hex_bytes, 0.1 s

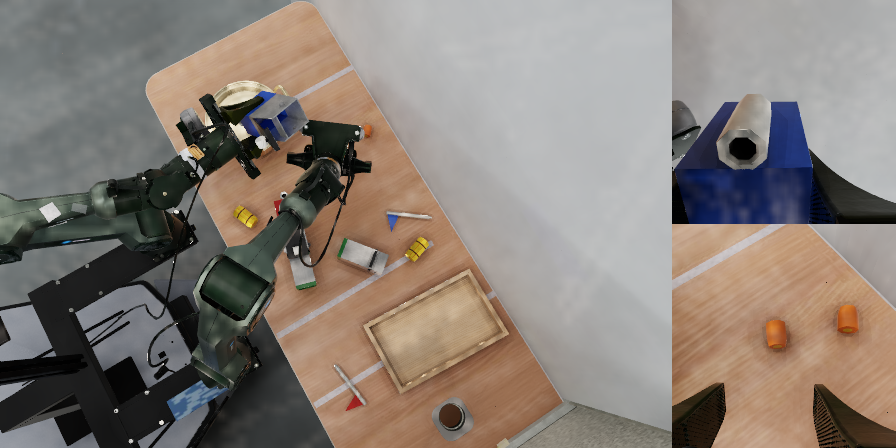R -9 1030 365, 5 83 55, 99 1 -12, 52. L -127 842 368, 75 11 66, -39 -73 56, 48. Camera 1102, 0 98 20, 100 0 0

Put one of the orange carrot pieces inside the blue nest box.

8008008007FD7F68067BB8017FA802800800800F71
